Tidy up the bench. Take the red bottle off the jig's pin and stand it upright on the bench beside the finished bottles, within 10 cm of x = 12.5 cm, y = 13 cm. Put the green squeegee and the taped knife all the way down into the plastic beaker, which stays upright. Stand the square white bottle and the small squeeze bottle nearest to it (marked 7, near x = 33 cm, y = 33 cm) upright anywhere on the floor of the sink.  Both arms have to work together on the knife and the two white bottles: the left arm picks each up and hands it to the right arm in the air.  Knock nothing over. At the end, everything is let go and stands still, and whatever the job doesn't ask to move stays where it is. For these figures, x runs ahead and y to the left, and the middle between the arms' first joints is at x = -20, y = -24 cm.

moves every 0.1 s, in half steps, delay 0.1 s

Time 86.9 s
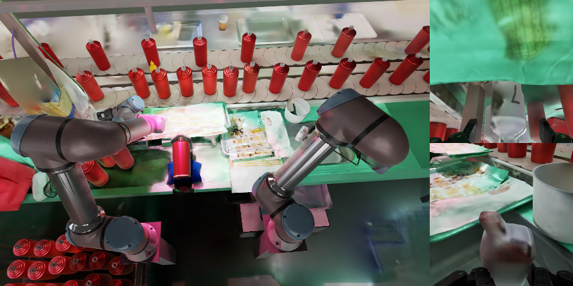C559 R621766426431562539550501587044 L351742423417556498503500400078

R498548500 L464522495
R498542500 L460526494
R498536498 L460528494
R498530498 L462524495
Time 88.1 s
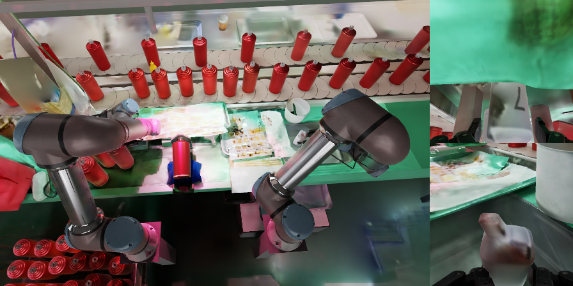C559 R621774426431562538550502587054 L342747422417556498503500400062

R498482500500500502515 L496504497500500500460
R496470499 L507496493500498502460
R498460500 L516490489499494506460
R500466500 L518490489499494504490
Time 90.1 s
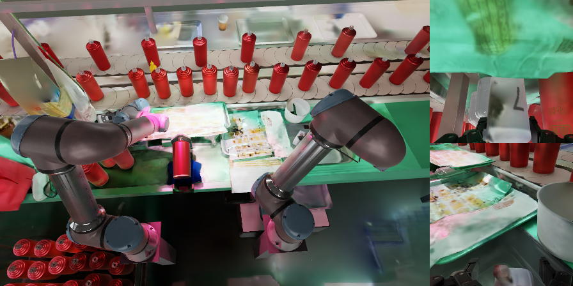C559 R617756425431561538550502587078 L353737415412546490512500401055

R480458496 L523464488502502502490
R480460496 L522462490500504498490
R480462496 L522462490499508496490
R486472497 L518468491499508494490
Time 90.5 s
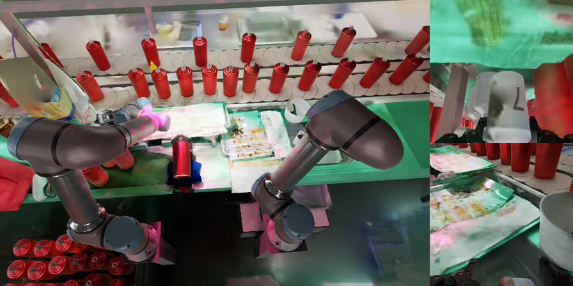C559 R615751424431561538550502587078 L356733413411545490511500401055

R490480498 L515472495497510493490
R494486499 L513478498499508494490
R498492502 L510480500499508494490
R498494502 L508484500499508494490
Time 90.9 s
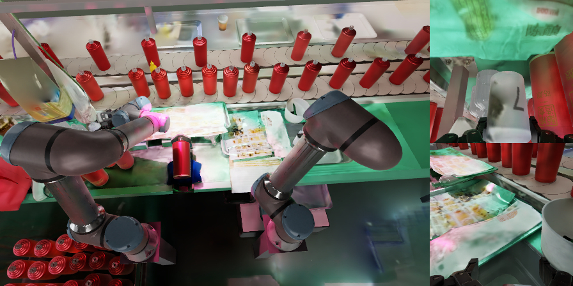C559 R614749424431561538550502587078 L357730412412547493508499400055

R500496502 L508486500499506494490
L508488500499506494490
L506490501501504496490
L506490501501504496490
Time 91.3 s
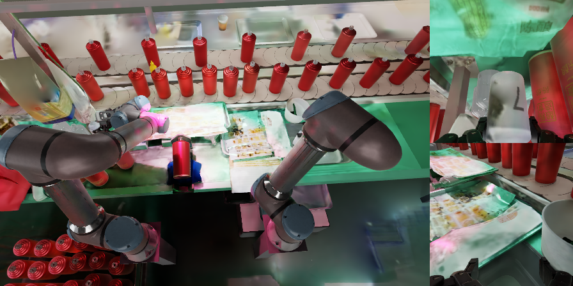C559 R613749424431561538550502587078 L357729412413549494505498400055

L506490501501504496490
L508490502501506496490
L507490504499506496490
L507490504499506494490
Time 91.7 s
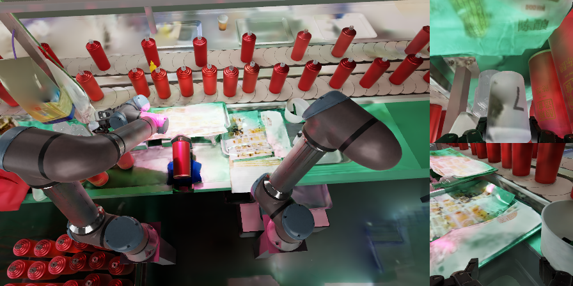C559 R613749424431561538550502587078 L358728412414551496503498400055

L507490504499506494490
L507490504499506494490
L506490501501506494490
L506490501501506496490
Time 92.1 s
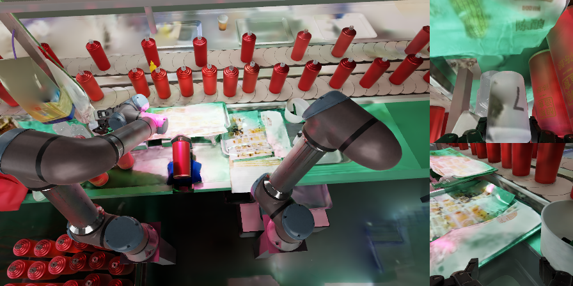C559 R614749424431561538550502587078 L358727413415552498501497400055

L504492501
L504494501
L504496501
L504496501
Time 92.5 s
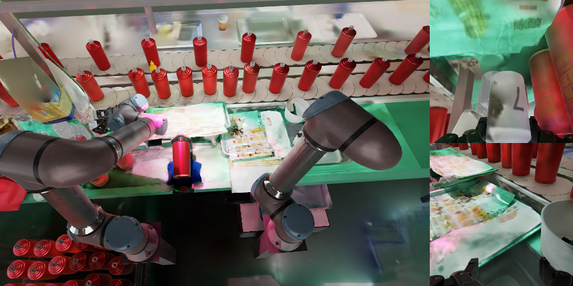C559 R614749424431561538550502587078 L359726413415553499499497400055

L504498501
L504498501
hold
hold
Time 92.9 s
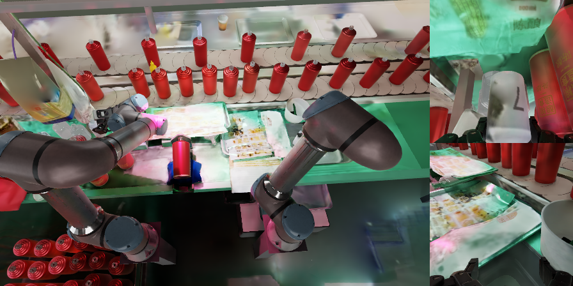C559 R614749424431561538550502587078 L359726413416554500499497400055

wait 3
L504500503498500498490
L520500512499506496490
L548500526497516493490
L581500543496528489490
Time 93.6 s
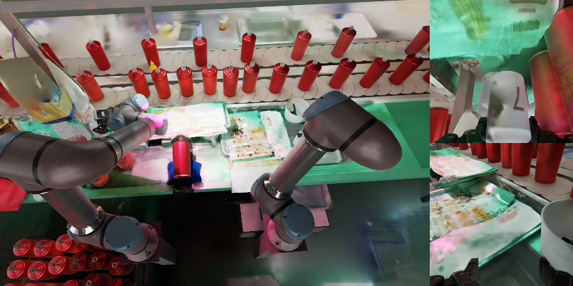C559 R614749424431561538550502587078 L360726413416555500497497400055

L619498556494540487490
L656500566493554482490
L693496575492566480490
L728492576492578478490
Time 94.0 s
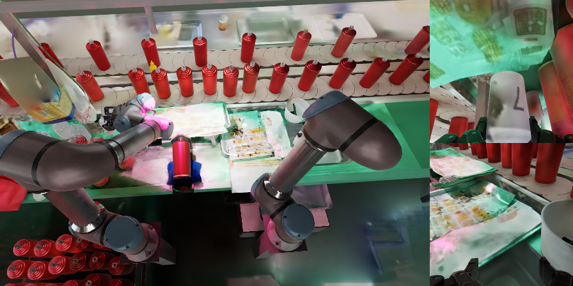C559 R614749424431561538550502587078 L375726421421560514480496402055

L761486574492590478490
L708488553493572484490
L728482545495580485490
L748476533494588487490
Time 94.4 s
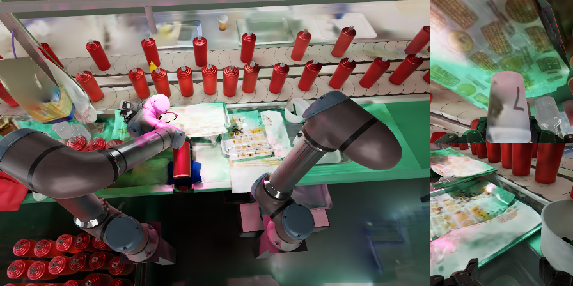C559 R613749424431561538550502587078 L400725428433566534452496413055

L701480524496572489490
L734472512498582489490
L758462496500592492490
L709468493501576494490
